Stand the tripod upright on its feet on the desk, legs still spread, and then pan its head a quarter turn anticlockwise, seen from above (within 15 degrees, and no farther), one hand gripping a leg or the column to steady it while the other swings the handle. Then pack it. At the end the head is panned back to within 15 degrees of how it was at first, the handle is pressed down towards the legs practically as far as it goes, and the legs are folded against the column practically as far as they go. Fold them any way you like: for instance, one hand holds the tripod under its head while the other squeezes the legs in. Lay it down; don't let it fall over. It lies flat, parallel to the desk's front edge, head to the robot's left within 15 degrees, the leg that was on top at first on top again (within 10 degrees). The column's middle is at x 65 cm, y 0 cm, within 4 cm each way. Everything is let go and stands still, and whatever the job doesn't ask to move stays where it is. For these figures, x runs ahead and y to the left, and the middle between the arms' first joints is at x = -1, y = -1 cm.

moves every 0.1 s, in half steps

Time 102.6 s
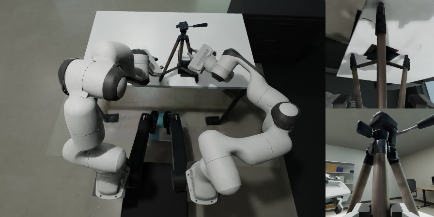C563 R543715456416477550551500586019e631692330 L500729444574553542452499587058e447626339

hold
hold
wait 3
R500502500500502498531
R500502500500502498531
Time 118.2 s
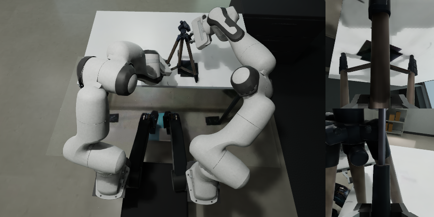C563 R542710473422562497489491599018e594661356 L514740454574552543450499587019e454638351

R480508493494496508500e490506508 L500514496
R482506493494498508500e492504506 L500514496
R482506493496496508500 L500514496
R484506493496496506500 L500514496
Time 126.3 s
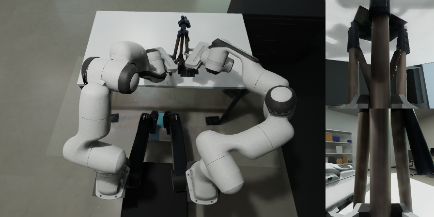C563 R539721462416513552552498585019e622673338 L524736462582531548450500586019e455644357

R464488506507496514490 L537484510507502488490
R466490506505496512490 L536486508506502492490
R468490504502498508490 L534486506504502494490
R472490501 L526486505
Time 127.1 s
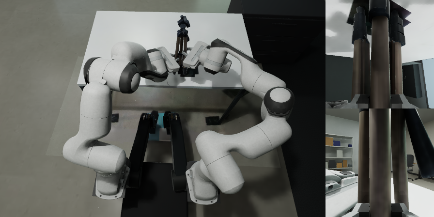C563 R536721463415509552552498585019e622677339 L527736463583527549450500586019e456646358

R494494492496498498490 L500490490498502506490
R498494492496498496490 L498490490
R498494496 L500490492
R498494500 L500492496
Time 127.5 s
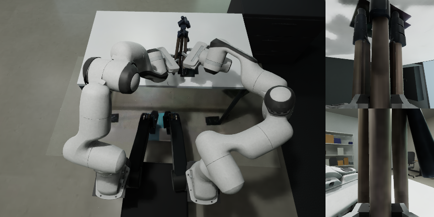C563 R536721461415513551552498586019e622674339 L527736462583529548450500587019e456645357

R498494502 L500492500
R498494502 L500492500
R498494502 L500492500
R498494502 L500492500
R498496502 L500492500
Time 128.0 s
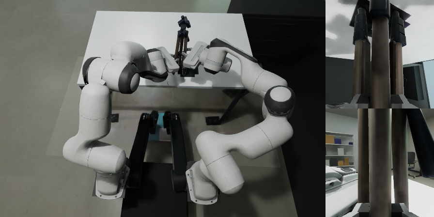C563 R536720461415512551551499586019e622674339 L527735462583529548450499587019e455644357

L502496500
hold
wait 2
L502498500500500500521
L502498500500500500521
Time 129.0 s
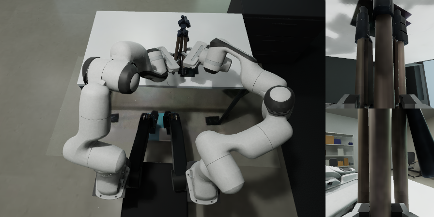C563 R536720462415512551551499586019e622675339 L527735462583529548450500587040e455644357

hold
L479494489500500500505
L461486478500500500505
L440478465500500500514
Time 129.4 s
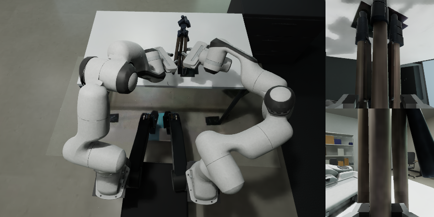C563 R536720462415512551551499586019e622674339 L522733460583529548450500587044e453641355

L438476461500502500512
L450484466500502500507
R496496500500498496490 L450486468500502500508
R492490500498498490490 L444486469500500500508
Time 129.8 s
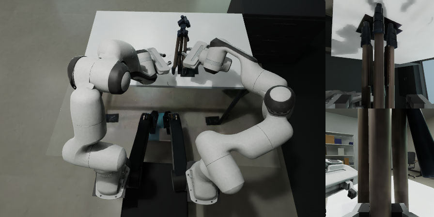C563 R535720461415513551551498586019e621672339 L511729453583529548450499587057e448634349

R490488500495498486490 L438482465500500500506
R486490501493496482490 L436484465500500500505
R484498499493494480490 L438486465498502500505
R484500499493494476490 L436488467
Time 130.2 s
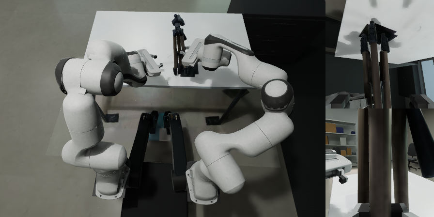C563 R533718461416524548548496588019e616663340 L499727448583530548450499587061e444628343

R490498502495498486490 L461490480
R490500502495498486490 L463492480500500500506
R490506502495496482490 L455492474500500500506
R484504501493494474490 L430486465
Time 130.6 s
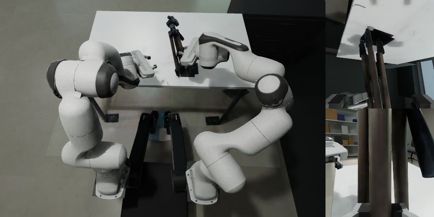C563 R531719460418536544545493589019e610655341 L490725444583530548450499587064e441625338

R484494503495496484490 L455488476
R490502504495498486490 L465492478500502500505
R496516502495496482490 L459492476498502500505
R488514503493494474490 L430486467498500500505
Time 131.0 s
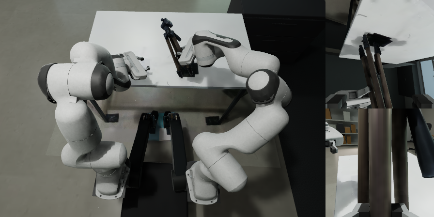C563 R528720460423550539540490591019e600646342 L477722438583529548450499587067e437622333

R482498505495496484490 L453488476
R488506505495498486490 L465492478500500500506
R496520502495496482490 L459492476500502500506
R488520503493496474490 L430486467
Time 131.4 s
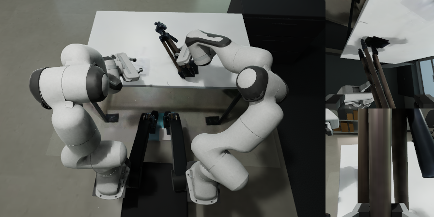C563 R525722460429561535536489593019e592641343 L467720434583529548450499587070e435619328

R482500505495498484490 L455488476
R488508505495498484490 L465492478498500500506
R498524502493494478490 L459492476498500502506
R488526503493494474490 L436486469
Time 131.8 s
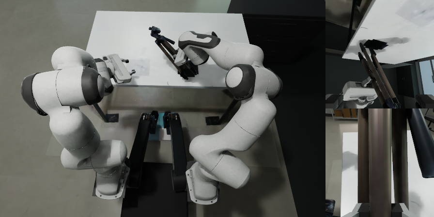C563 R522725459437572529531489594019e583638344 L457718429583530548450499587074e432618324

R472524503493494470490 L438484469
R480536503492494466490 L449490473
R482550503490494462490 L469494484
R476548505490494462490 L490496491
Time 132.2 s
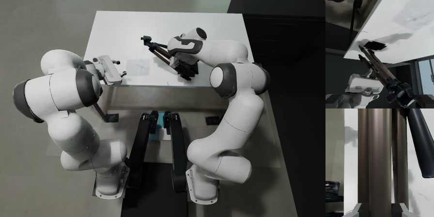C563 R516733458454586521523489597019e570638348 L448716425583529548450499587074e430616319

R476550503490494462490 L508500498
R480552505490492462490 L504502500
R480558507492492462490
R480560507492492462490
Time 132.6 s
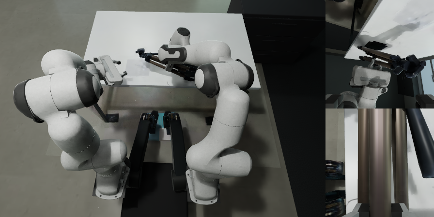C563 R512745457478597512514491599019e558642352 L448716425583530547451499587074e430616319

R476560507492492462490
R478556505492494466490
R488534509497496478490
R492526506497496482490
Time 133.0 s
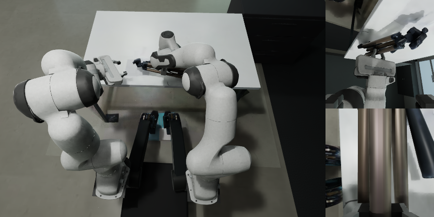C563 R507755457497600506508495600019e549650357 L448716425583530547451499587074e430616319

R496524506495496480490
R488530505495496478490
R484528507497496484490
R498510506500498490490
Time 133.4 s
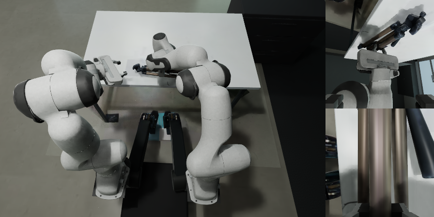C563 R505760457508600502505498600019e544654359 L448716425583530547451499587074e430616319

R504506508
R502510504
R498518502
R498518504502498496490
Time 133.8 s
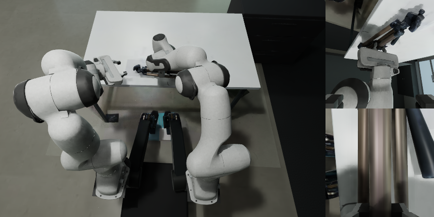C563 R505763457509600501505498600019e543656359 L448716425583530547451499587074e430616319

R498514506
R498510506
R500506506
R502502506
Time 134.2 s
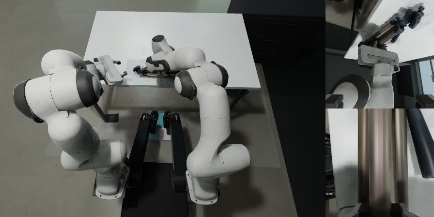C563 R505765457510599501505498600019e543657360 L448716425583530547451499587074e430616319

R502500506
hold
hold
hold
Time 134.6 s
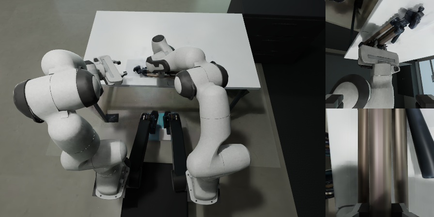C563 R505765457510599502504498600019e543657360 L448716425583530547451499587074e430616319

hold
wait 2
R500500500500500500523
R498500500500500500523
R500500500500500500522
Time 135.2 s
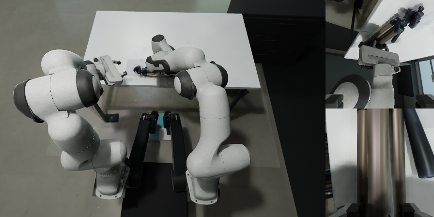C563 R505764458511599503504497600041e542658360 L448716425583530547451499587074e430616319

R500504496
R502504496
hold
hold
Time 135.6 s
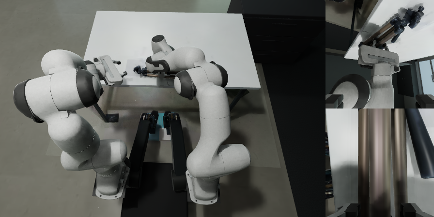C563 R505765458511599502504497600041e542658360 L448716425583530547451499587074e430616319

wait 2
R500480500500500500505
R500460500500500500505
R502434498500500500511
R504426494498500500508
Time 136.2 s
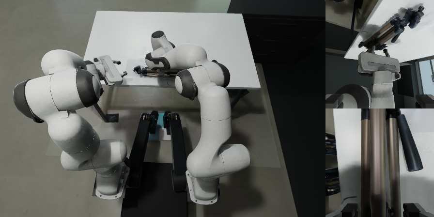C563 R505755458511599503504496600049e543652357 L448716425583530547451499587074e430616319

R515422487498500500515
R523418483498500500511
R533418478498500502517
R535422476498500502510
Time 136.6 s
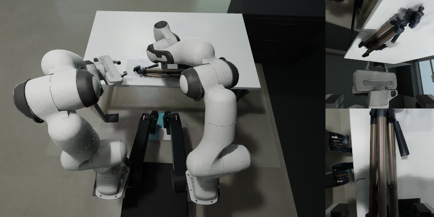C563 R511738455511599503505497600068e547642351 L448716425583530547451499587074e430616319

R531438478498498502513
R523452481498498500506
R509478490498500500505
R502494496
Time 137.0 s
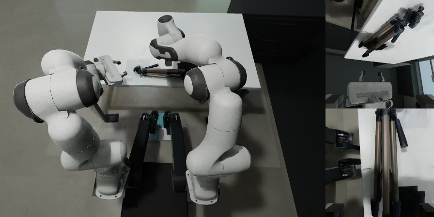C563 R515729452512599502505497600076e549636346 L448716425583530547451499587074e430616319

R496504498
R496502500
hold
hold
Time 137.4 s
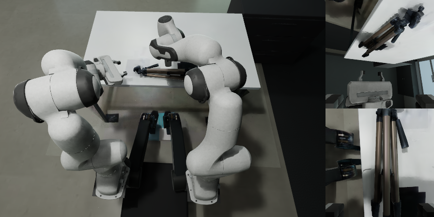C563 R515729452511599502505497600076e549636346 L448716425583530547451499587074e430616319

hold
hold
hold
hold
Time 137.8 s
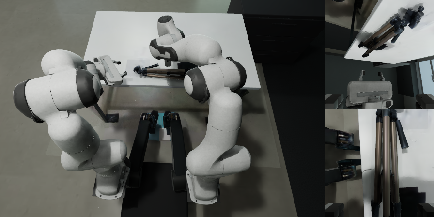C563 R515729452511599502505497600076e549636346 L448716425583530547451499587074e430616319

hold
hold
hold
hold
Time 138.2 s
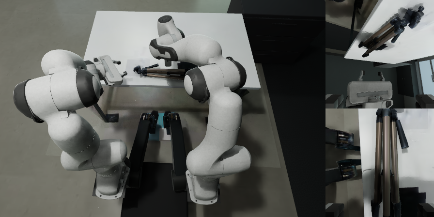C563 R515729452511599502504497600076e549636346 L448716425583530547451499587074e430616319

hold
hold
hold
